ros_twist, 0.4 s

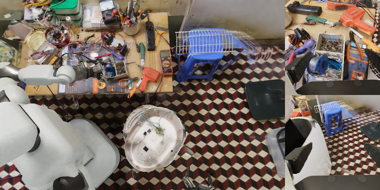R 416 -568 280, 71 41 -56, 48 -88 -4, 100. L 453 173 135, 71 -23 -67, -32 -95 -1, 100. Camera 305 -283 1290, 16 17 -97, 73 -68 0

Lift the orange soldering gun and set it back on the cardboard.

right_twist: {linear: {x: 0.000, y: 0.000, z: 0.000}, angular: {x: 0.00, y: 0.00, z: 0.00}}
right_gripper: {position: 0.100}
left_twist: {linear: {x: 0.109, y: -0.096, z: -0.001}, angular: {x: 0.21, y: 0.26, z: -0.54}}
left_gripper: {position: 0.100}
